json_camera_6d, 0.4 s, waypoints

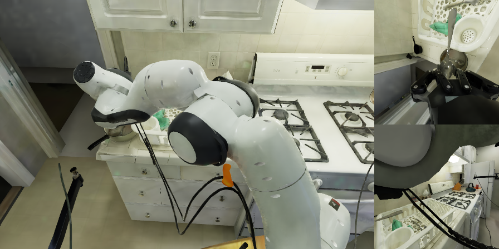R -308 -89 968, -2 18 98, 10 98 -18, 41. Camera 837, 0 -71 -71
{"arm": {"position": [-0.308, -0.089, 0.968], "rotation": [0.994, -0.098, 0.042, 0.104, 0.978, -0.178], "gripper": 0.041}}

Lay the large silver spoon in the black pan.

{"arm": {"position": [-0.335, -0.049, 1.025], "rotation": [0.557, -0.819, 0.139, 0.831, 0.550, -0.086], "gripper": 0.001}}
